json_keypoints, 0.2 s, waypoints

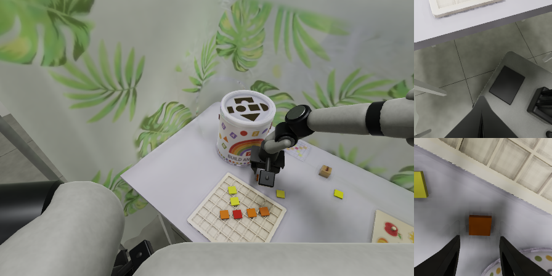R 468 -129 36, 0 0 -100, 24 97 0, 40. L 185 189 26, 38 -60 -71, -84 -54 0, 0. Base. Camera 66 58 619, 69 0 -72, 0 -100 0
{"right": {"points": [468.1, -128.7, 156.4, 460.7, -158.5, 36.6, 474.9, -99.8, 36.3]}, "left": {"points": [139.9, 260.0, 110.7, 176.7, 183.2, 25.5, 193.6, 193.9, 25.5]}, "base": [0.0, 0.0, 0.000]}

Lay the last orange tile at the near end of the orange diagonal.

{"right": {"points": [465.8, -128.5, 144.1, 458.6, -158.3, 24.1, 473.4, -98.9, 24.1]}, "left": {"points": [139.7, 259.9, 110.6, 176.4, 183.1, 25.4, 193.3, 193.9, 25.3]}}
